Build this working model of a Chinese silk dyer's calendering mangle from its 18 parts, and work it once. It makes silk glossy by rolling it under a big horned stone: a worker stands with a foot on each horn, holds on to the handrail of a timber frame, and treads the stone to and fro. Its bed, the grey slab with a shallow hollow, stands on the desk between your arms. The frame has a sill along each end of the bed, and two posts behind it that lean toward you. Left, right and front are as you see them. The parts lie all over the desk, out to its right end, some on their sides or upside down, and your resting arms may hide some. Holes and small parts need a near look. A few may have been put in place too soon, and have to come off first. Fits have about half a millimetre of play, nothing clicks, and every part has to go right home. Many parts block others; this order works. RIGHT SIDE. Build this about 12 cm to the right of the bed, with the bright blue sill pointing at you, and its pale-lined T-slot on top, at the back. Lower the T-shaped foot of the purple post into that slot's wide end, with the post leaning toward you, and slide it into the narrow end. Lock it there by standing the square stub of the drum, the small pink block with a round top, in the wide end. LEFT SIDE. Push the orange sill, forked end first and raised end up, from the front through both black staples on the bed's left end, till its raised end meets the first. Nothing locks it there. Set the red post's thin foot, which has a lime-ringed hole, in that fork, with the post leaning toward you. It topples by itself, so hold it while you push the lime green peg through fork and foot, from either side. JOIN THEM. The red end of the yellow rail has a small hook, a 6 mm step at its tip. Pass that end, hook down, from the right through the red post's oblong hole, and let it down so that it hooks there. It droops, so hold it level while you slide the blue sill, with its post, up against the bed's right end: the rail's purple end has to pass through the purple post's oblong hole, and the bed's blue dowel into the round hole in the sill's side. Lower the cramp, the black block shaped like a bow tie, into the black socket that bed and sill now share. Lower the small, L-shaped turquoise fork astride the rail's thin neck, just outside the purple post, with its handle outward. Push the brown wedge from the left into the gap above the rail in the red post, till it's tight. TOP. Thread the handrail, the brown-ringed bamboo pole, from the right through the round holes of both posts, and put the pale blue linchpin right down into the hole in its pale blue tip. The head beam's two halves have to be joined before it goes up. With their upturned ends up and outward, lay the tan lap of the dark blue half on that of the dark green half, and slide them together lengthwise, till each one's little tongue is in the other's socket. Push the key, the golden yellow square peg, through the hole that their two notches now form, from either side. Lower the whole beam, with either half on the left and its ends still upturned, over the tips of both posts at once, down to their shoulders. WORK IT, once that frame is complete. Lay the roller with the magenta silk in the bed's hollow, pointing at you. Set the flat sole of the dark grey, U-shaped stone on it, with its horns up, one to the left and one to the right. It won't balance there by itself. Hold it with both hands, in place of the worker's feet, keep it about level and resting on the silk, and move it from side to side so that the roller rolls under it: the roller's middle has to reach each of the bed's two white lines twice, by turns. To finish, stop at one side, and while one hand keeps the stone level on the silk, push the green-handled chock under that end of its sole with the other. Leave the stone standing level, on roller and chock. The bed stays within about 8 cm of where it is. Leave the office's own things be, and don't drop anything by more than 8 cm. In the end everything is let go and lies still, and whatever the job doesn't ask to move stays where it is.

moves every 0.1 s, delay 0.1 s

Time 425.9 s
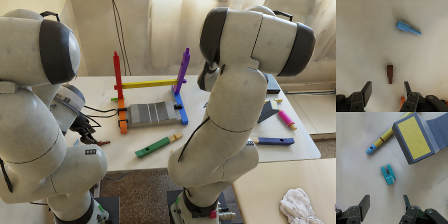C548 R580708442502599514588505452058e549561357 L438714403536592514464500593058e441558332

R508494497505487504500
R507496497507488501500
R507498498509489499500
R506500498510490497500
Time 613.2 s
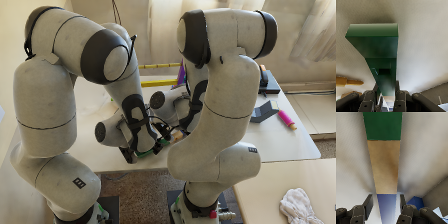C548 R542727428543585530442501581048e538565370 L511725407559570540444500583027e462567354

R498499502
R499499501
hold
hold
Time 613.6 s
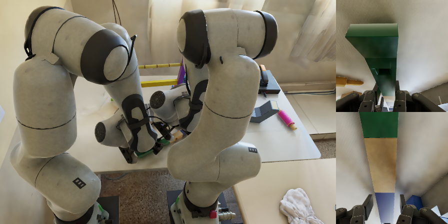C548 R542727428543585530442500582048e538565370 L511725407559570540444500583027e462567354

hold
R499497500 L501500500499500501514
R499493500500501500500 L501499500499500501513
R499486499500502499500 L500499500499500501521
R499479498500503499500 L501498501499500500515
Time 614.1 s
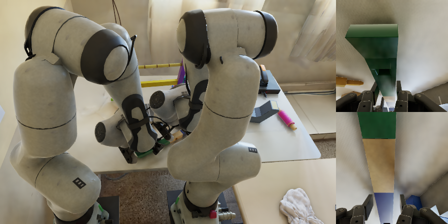C548 R542726429543585531442500582048e538565369 L510725407559570540444500583036e462567354

R496469493500506500500 L501496501500500500508
R495461487499508501500 L501494501
R495467481498513505495 L499493500
R496476477498518508495 L497493499
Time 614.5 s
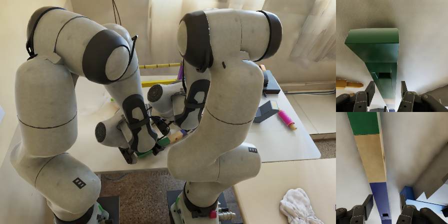C548 R539720430543586529448497586048e538563363 L510726407559570539444500583048e462568355

R496487475498521510495 L494493497
R496495475497523510500 L492493495
R495499476496524510500 L490493492
R494500478496525510500 L489492491
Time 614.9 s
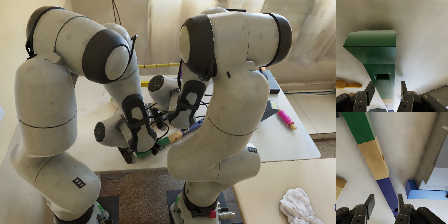C548 R537716425540589520469493595043e538560354 L509726407558571540444500583048e462568355

R493499479496525510500 L489491490
R492499479496525510500 L489489491
R492498478495525509500 L490488491502501498500
R492498478495525508500 L490487492502501498500
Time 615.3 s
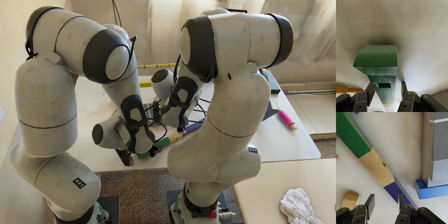C548 R535716421535594508497493600043e539560353 L507727405558572539444500583048e462568355

R492497477495525507500 L489488491
R493497476494526505500 L489490491
R492497475493526504500 L489490491
R491496476493527504500 L490490491
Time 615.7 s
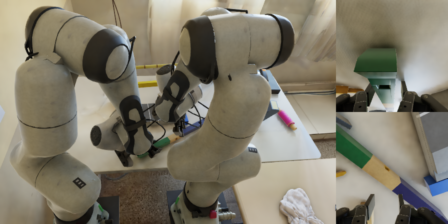C548 R534717417528596496524497597043e539560352 L506727404558571540443500582048e461568355

R489496477493528503500 L491490492
R488496479492528502500 L491490492
R487496480492528501500 L491490492
R486497480491528501500 L491490492
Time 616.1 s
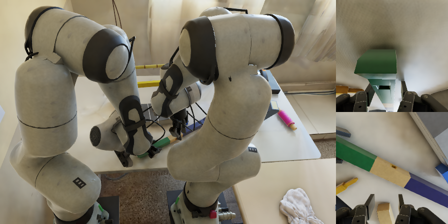C548 R532716411522596485549502587043e538559352 L506727404558570540443500582048e461568355

R485498480491529500500 L492490492501502499489
R485499480490529500500 L495490495501502499489
R484500480489529500500 L500490499501501499489
R483501480488528499500 L504491503
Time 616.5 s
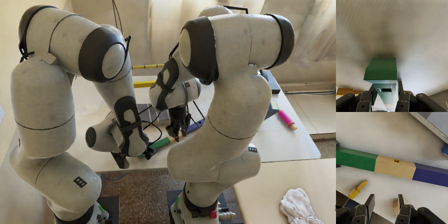C548 R531715407518595474571506570043e538559352 L503727402559571539444500583037e459566354

R483502481487528499500 L506493504
R482504481487528498500 L505496503
R482505482486528498500 L504499501
R482506482486528497500 L503501500
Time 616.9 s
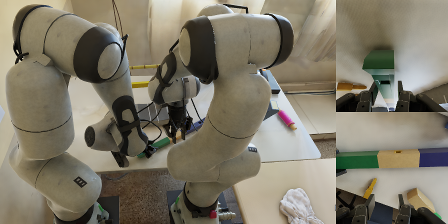C548 R528714402512592463588507548043e538560353 L503724403559570541444499583037e458565352

R483506483486527497500 L503502499
R484506485486524497500 L503502499
R484506487487521498500 L503502499
R484505488487520498500 L502502500
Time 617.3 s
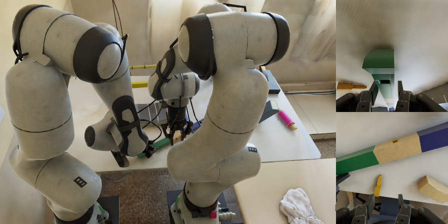C548 R526714398508588453597505525043e538561357 L503724402559570540445499583037e458565352

R484505488487519498500 L502502500
R485504488487519498500 L502501501
R486504491490515499500 L502501501
R488504494492510501500 L502501501
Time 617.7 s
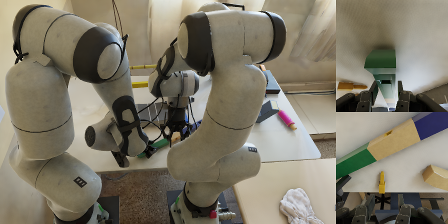C548 R525714396504584446600501509043e538562360 L503724402559570540444499583037e458565352

R488504495493507502500
R489503495494505503500
R489503496494505503500 L500502500
R489502496495504503500 L499502500
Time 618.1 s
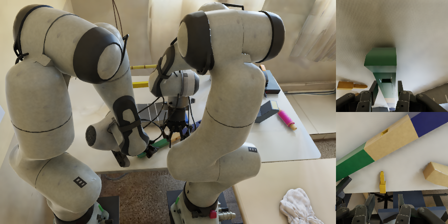C548 R524715395503583444600500505043e538562362 L504724402559570540445500583037e458565352

R491503497495503503500 L499502500
R493503498497501502500 L499502500
R496502499 L499502500
R498501499 L499502500
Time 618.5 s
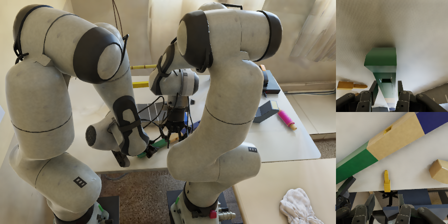C548 R522715394499581441600501500043e538563364 L504724402559570540445500583037e458565352

L499502500
R499498499 L499502500
R499498500 L499502500
R500498500 L499502500
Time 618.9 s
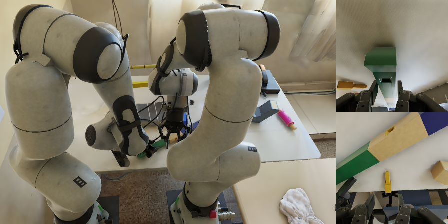C548 R522716394499580440600502501043e538564366 L504724402559570540445500583037e458565352

R501498500 L499502500
R501498500 L499502500
R501498500
R501498500
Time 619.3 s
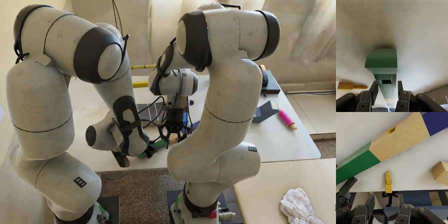C548 R522716394499580440600502502043e538564366 L504724402559570540445500583037e458565352

R501498500
R501498500
R501498500
R501498500
R501498499
R501498499
R501499498
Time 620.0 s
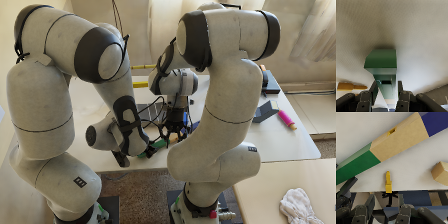C548 R522715395499581441600503502043e538564365 L504725402559570540445500583037e459566352

R501500497
R501500497
R501500498
hold
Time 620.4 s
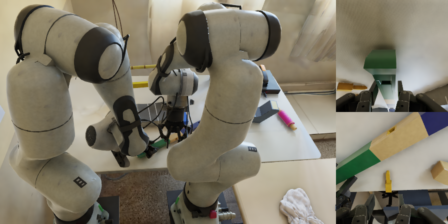C548 R522715394499581441600502502043e538563365 L504725402559570540444500583037e459566352

hold
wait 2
R500508492
R500515485
R500520481500501501500
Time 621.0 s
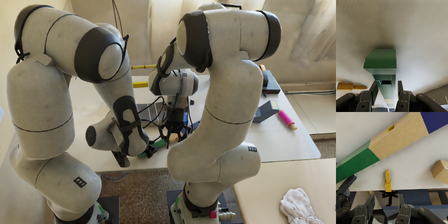C548 R522716393499580440600502502043e538563365 L504725402559570540444500583037e459566352

R499519485
R498519488
R497518492
R496518494
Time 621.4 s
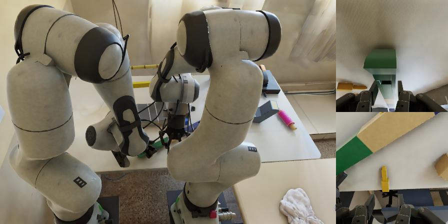C548 R523719388499580440600502501043e538563365 L504725402559570540444500583037e459566352

R495518495
R495518495
R494519496
R494520496
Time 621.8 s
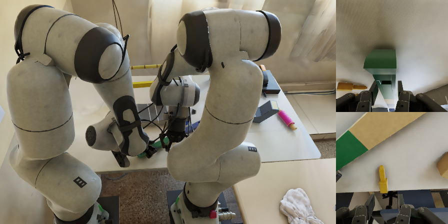C548 R523721386498581441600503501043e538563365 L504725402559570540444500583037e459566352

R493520497
R493518498
R493516499
R493514500
